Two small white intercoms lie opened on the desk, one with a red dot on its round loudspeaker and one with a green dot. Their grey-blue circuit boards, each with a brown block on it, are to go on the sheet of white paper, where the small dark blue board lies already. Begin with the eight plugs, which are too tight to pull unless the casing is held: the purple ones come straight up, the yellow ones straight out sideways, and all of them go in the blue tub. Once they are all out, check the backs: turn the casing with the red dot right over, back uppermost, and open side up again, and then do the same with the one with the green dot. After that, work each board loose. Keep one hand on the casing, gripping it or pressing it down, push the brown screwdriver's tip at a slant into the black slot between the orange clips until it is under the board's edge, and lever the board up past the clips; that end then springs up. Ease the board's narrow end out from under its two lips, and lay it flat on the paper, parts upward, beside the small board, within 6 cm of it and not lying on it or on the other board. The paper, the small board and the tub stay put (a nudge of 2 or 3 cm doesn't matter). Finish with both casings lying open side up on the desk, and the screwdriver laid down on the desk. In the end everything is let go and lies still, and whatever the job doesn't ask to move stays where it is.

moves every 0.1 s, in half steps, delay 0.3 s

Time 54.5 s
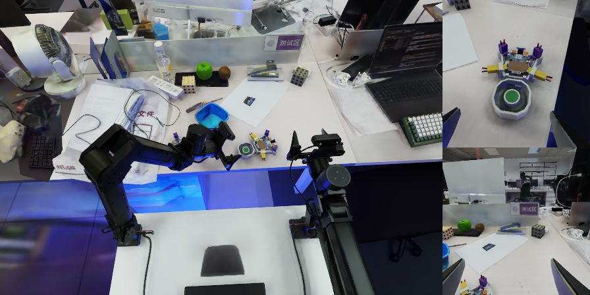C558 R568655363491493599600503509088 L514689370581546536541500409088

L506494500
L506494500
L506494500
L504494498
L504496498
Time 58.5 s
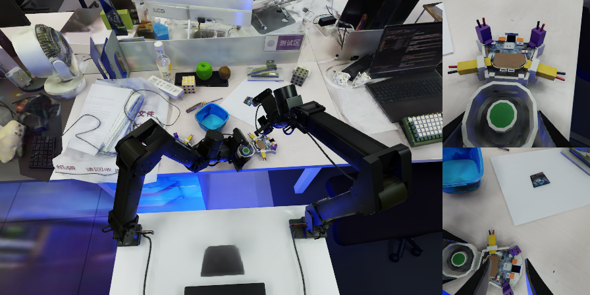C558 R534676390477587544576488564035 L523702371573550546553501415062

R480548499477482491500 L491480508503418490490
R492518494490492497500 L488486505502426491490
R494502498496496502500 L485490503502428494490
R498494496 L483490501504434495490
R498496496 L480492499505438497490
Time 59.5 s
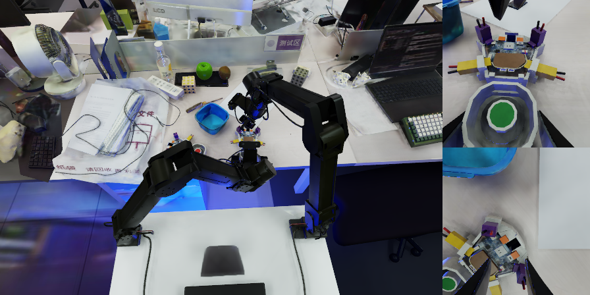C558 R525690396483598513560500580035 L523702369499551586600500501062

L479508500509484505490
L486512501507492504490
L489518501505496504490
L489518501
L491516498
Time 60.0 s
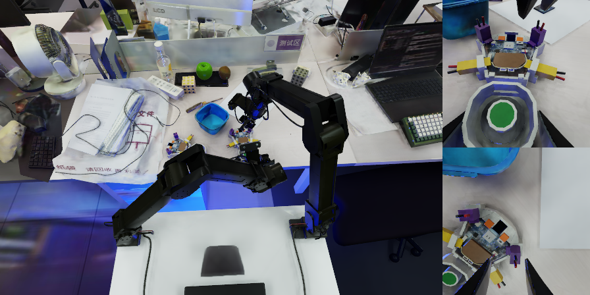C558 R525690395483598512559500580035 L522703369484548586598499519062

L491518498
L491518498495500503490
L491518498495500503490
L491518498493498502490
L491518498494498500490
L491518498
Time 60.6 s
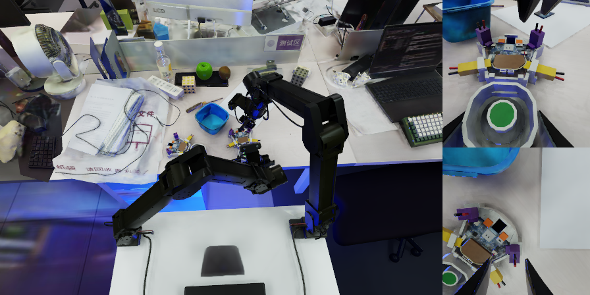C558 R525690395483598512559500580035 L522703369483545588598499519062

L491516498
L491516498
R507516501501502498500 L491516498493500502490
R514532502500506497500 L491516498493500502490
R515544504500506497500 L491516498493500502490
R508548509 L491518498493500502490
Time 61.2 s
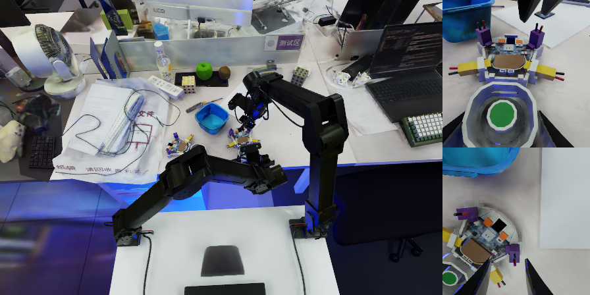C558 R525691395483598512559500580035 L522703369483545588598499520062

R502538507 L491518498493500502490
R502522504 L491516498493500502490
R503510503 L493516496493500502490
R504510501 L493518496493500502490
R503510500 L493518496493500502490
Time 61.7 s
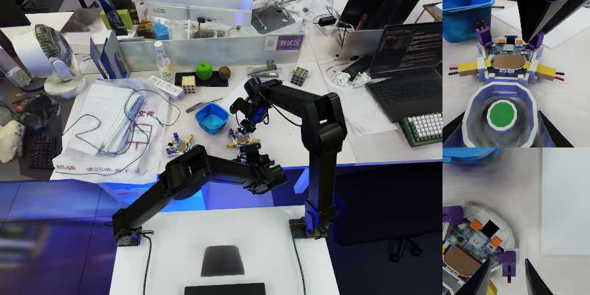C558 R527697396483598513561500579035 L522703369483544588598499520062

R503508500 L491516498493500502490
R503506500 L491516498493500502490
L493518496493500502490
L493518496493500502490
L493516496493500502490
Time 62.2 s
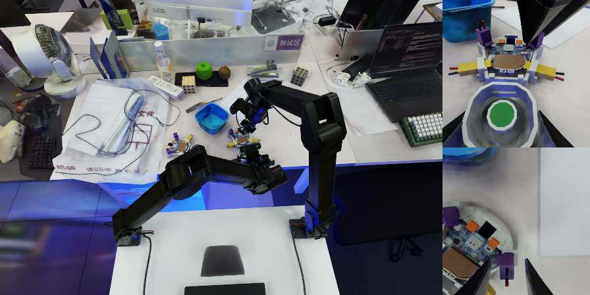C558 R527698396484598513561499579034 L522703369483544588598499520062

R500500500500500500465 L493516496493500502490
R500500500500500500465 L491518498493500502490
R500500500500500500480 L491518498493500502490
R498500499500500500488 L491518498493500502490
R500500500500500500488 L493518496492500504490
R501500498500500500488 L493518496492500504490
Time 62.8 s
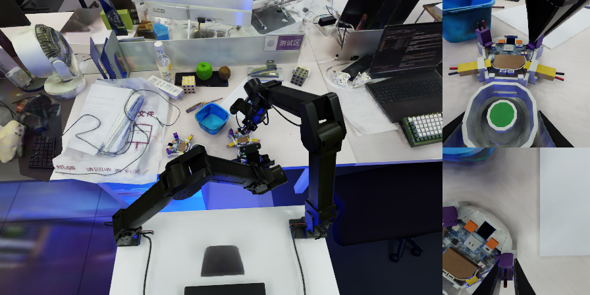C558 R527698396484598513561499579012 L522703369483544588598499520062

L491518498493500502490
L493516496493500502490
R500494500 L494516498493500502490
R500490500 L494516498493500502490
R500484500 L494516498493500502490
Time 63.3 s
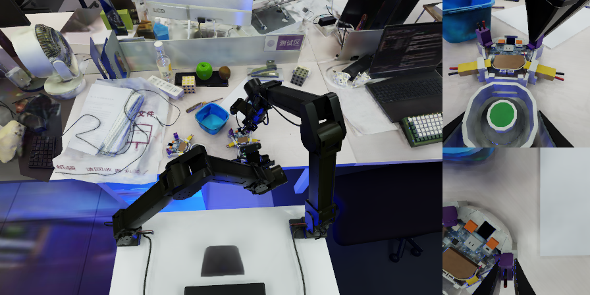C558 R527698396484598513562499579012 L522703369483544588598499520062

R501478498 L494516498493500502490
R501470498 L494516498493500502490
R501464498 L494516498493500502490
R500458497 L494516498493500502490
R501458498 L494516498493500502490
R479440506510502503490 L494516498493500502490
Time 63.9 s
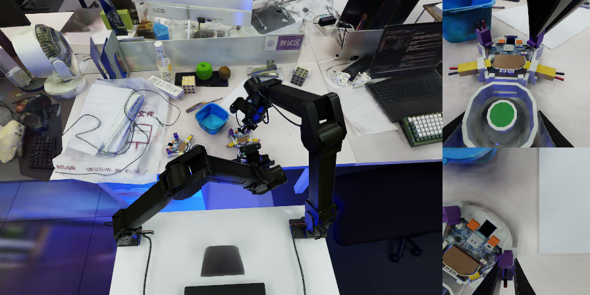C558 R527696396484598513561500579012 L522703369483544588598499520062

R456420515519504508490 L493516496493500502490
R410416532530506517490 L494516498493500502490
R383422545536506523490 L494516498493500502490
R365472551538508527490 L493516496493500502490
R363516557537508531490 L494516498493500502490
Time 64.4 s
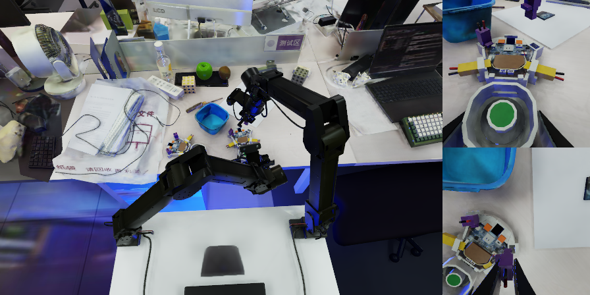C558 R521684398482596520562496578012 L522703369483544588598499520062

R384560551531508529490 L494516498493500502490
R402572545528508529490 L494516498493500502490
R435556537522506524490 L494516498493500502490
R457536529516506519490 L494516498493500502490
R478508520511504512490 L494516498493500502490
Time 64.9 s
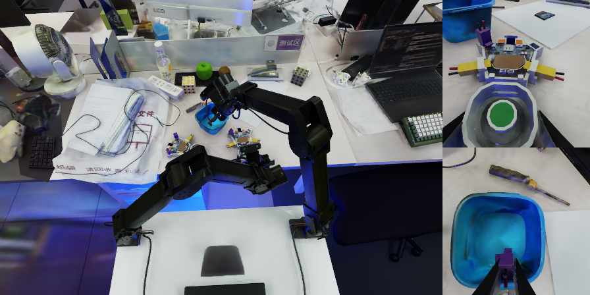C558 R493687407465583543567490574012 L522703369483544588598499520062

R488494514508502506490 L494516498493500502490
R494490508 L494516498493500502490
R495492506 L494516498493500502490
R496492505 L494516498493500502490
R496492505 L494516498493500502490
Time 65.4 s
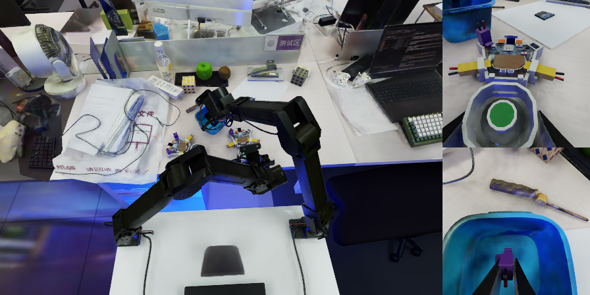C558 R486695410460577550570490571012 L522703369483544588598499520062

R496494505 L494516498493500502490
R497496503 L494516498493500502490
R499496502 L494516498493500502490
L494516498493500502490
R499498502500500500522 L494516498493500502490
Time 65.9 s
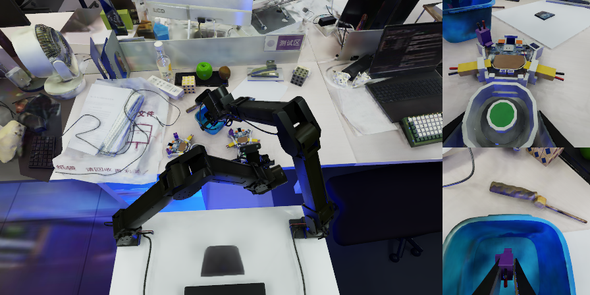C558 R486695411459576551570490571012 L522703369483544588598499520062

R500498500500500500522 L494516498493500502490
R500498500500500500517 L494516498493500502490
L494516498493500502490
L494516498493500502490
L494516498493500502490
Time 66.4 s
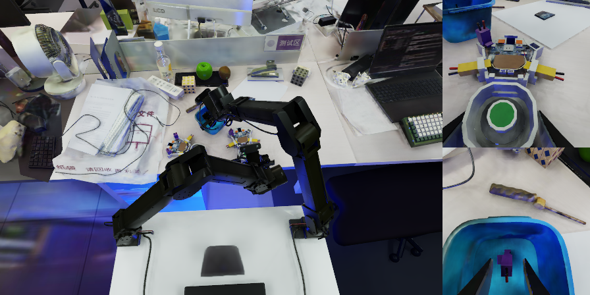C558 R486694411459575551570490571032 L522703369483544588598499520062

L494516498493500502490
R511484491494498492500 L494516498493500502490
R521466484489494485500 L494516498493500502490
R556452456478488473500 L494516498493500502490
R585448430467482464500 L494516498493500502490
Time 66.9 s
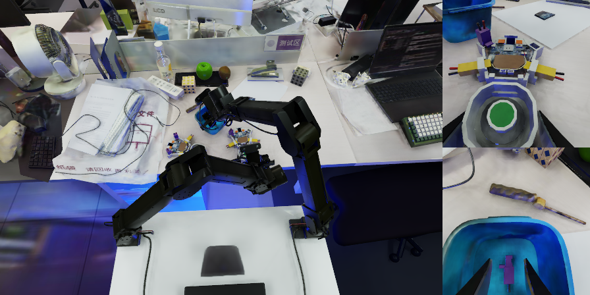C558 R486694411459576551570490571033 L522703369483544588598499520062

R606476414455478460500 L494516498493500502490
R610504404448476459500 L494516498493500502490
R579542425458480470500 L494516498493500502490
R543558452470484480500 L494516498493500502490
R510558479484490491500 L494516498493500502490
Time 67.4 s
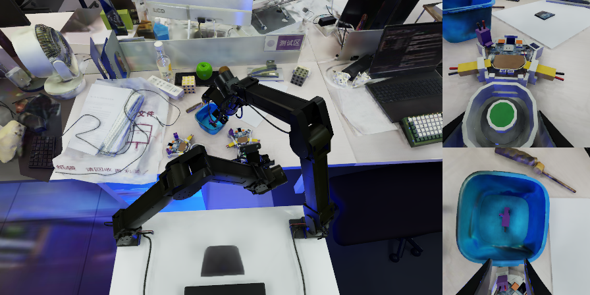C558 R501684400475592529560491580033 L522703369483544588598499520062

R502554488490496497500 L494516498493500502490
R495540496 L494516498493500502490
R493536499 L494516498493500502490
R494528498 L494516498493500502490
R495522496 L494516498493500502490
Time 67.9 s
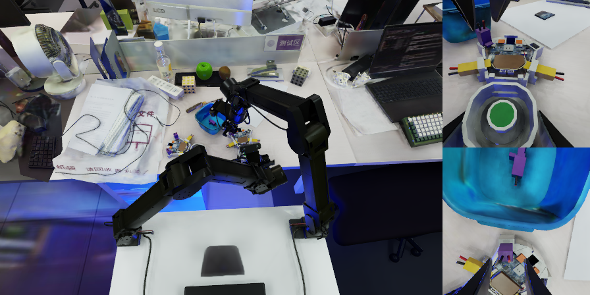C558 R509694393485598512553498585033 L522703369483544588598499520062

R498514496 L494516498493500502490
R500510494 L494516498493500502490
R501508493 L494516498493500502490
R501508493 L494516498493500502490
R499508492 L494516498493500502490
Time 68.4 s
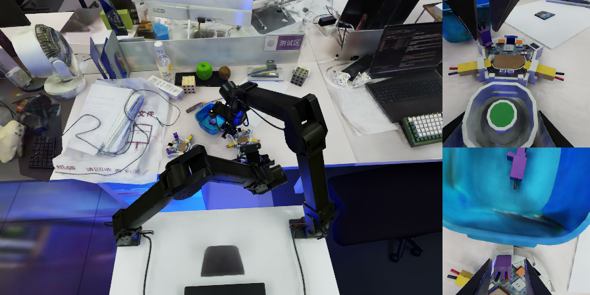C558 R508698394484598513553497585033 L522703369483544588598499520062

R501508493 L494516498493500502490
R500506494 L494516498493500502490
R501504496 L494516498493500502490
L494516498493500502490
L494516498493500502490
L494516498493500502490
L494516498493500502490
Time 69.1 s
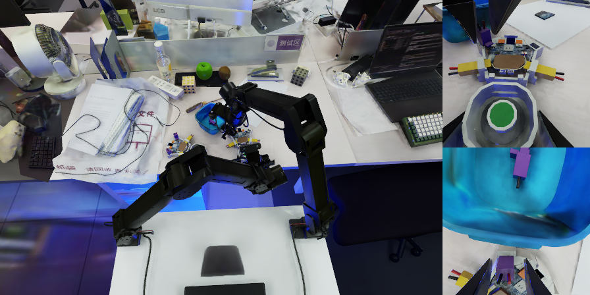C558 R508699393484598511553499585033 L522703369483544588598499520062

R500500500500498500467 L494516498493500502490
R498500499500498500467 L494516498493500502490
R498500499500498500481 L494516498493500502490
R500500500500500500485 L494516498493500502490
R498496499500500500485 L494516498493500502490
R500490500500500500485 L494516498493500502490
R498484499 L494516498493500502490
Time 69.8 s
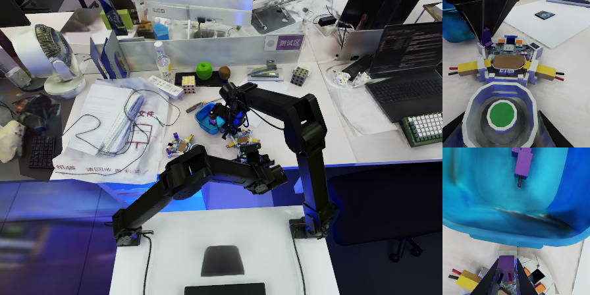C558 R508699393484598511552499585015 L522703369483544588598499520062

R498480499 L494516498493500502490
R498472499 L494516498493500502490
R500466497 L494516498493500502490
R500458497 L494516498493500502490
R500454497 L494516498493500502490
R483430517515498507490 L494516498493500502490
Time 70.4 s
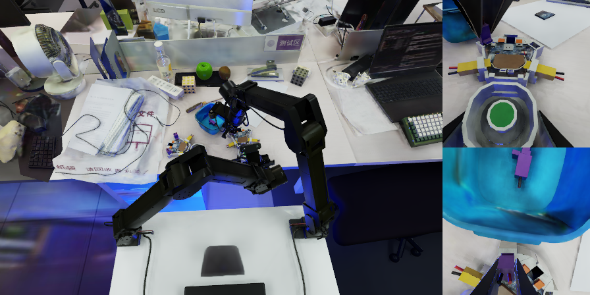C558 R508696393484598510552499585015 L522703369483544588598499520062

R467408533525496513490 L494516498493500502490
R432416571545496525490 L494516498493500502490
R409440599558496531490 L494516498493500502490
R410510600556496529490 L494516498
R422568589552498525490 L494516498
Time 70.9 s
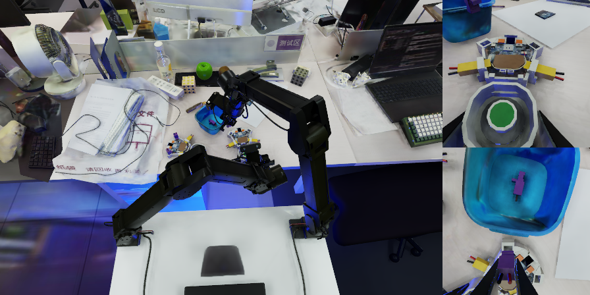C558 R504684396479596519551495586015 L522703369483545588598499520062

R452580559535500517490 L494516498
R468550544527502515490 L494516498
R480502530519502511490 L494516498
R488488521513502506490 L494516498
R495488512507502501490 L494516498
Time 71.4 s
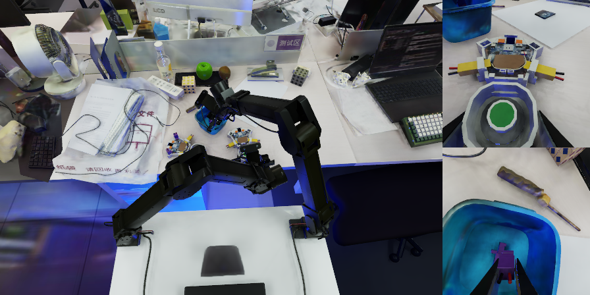C558 R489695411462581546551477583015 L522703369483545588598499520062

R497490510506500502490 L494516498
R498490509 L494516498
R495490509 L494516498
R498492506 L494516498
R499494504 L494516498
